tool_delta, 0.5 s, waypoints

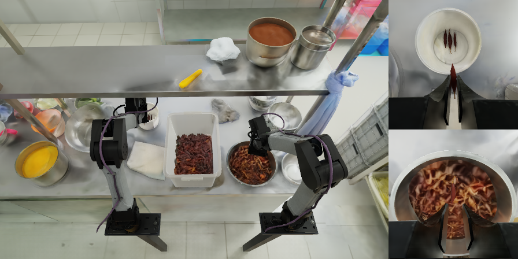R 267 966 485, 9 90 42, 97 2 -25, 23. L -268 936 675, 1 68 73, 100 1 -2, 9. Camera 1087, -1 84 54, 100 2 0

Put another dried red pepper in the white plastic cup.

R501499500495500504501 L517494531500494498497
